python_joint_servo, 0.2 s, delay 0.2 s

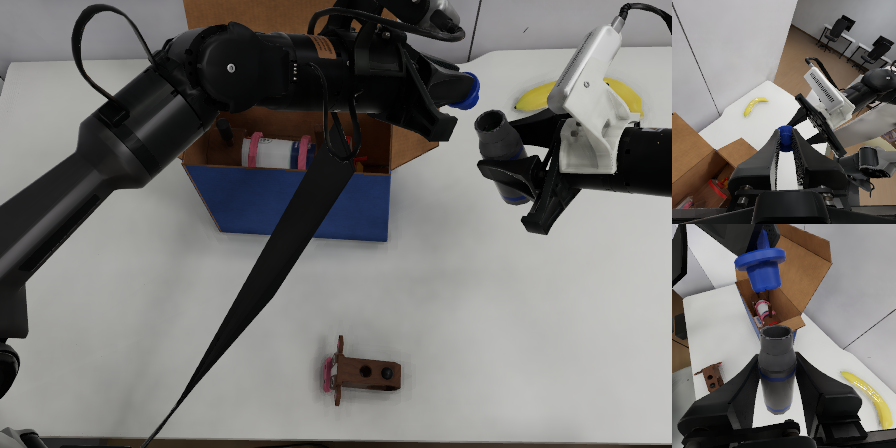R joints -2 76 -51 63 54 -96, 313 -154 280, 41 72 -56, 87 -49 0, 40. L joints -41 100 -96 -38 40 28, 331 -94 374, 29 -81 -50, -81 -49 32, 15. Camera -11 -21 851, 40 5 -92, 1 -100 -5
right.servo_j([-0.035, 1.335, -0.884, 1.104, 0.943, -1.679])
right.gripper.move(0.040)
left.servo_j([-0.713, 1.741, -1.676, -0.670, 0.705, 0.480])
left.gripper.move(0.015)

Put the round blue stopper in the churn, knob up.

right.gripper.move(0.029)
left.servo_j([-0.728, 1.766, -1.675, -0.717, 0.677, 0.519])
left.gripper.move(0.009)
